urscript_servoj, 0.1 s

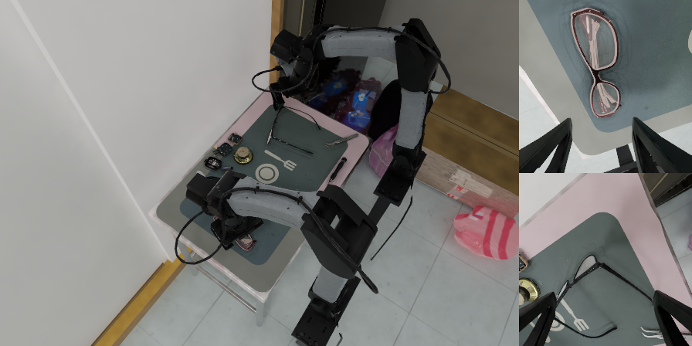R joints 3 103 81 -57 -3 35, 376 -205 93, 18 6 -98, -52 -84 -15, 98. L joints 1 92 63 -62 6 21, 267 216 68, -2 -11 -99, -35 -93 11, 63. Camera 26 499 970, 28 -43 -86, -83 -55 0
servoj([0.0480, 1.8046, 1.4135, -0.9897, -0.0478, 0.6068]) # right
rq_move(0) # right
servoj([0.0203, 1.6035, 1.0926, -1.0794, 0.1054, 0.3726]) # left
rq_move(92) # left

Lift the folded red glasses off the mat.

servoj([0.0509, 1.8113, 1.4026, -0.9729, -0.0516, 0.6097]) # right
servoj([0.0145, 1.6100, 1.0811, -1.0600, 0.1130, 0.3675]) # left
rq_move(94) # left
